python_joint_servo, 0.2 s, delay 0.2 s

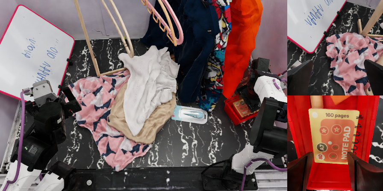R joints -17 93 60 -39 16 49, 303 -426 68, 20 -37 -91, -93 -37 -5, 61. L joints -26 31 41 -31 -41 -21, 232 306 251, 92 28 -26, 32 -94 12, 91. Camera -173 8 957, 51 0 -86, -2 -100 -1
right.servo_j([-0.300, 1.621, 1.047, -0.685, 0.286, 0.850])
right.gripper.move(0.061)
left.servo_j([-0.454, 0.538, 0.709, -0.533, -0.716, -0.365])
left.gripper.move(0.091)

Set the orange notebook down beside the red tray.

right.servo_j([-0.297, 1.621, 1.041, -0.676, 0.299, 0.848])
right.gripper.move(0.060)
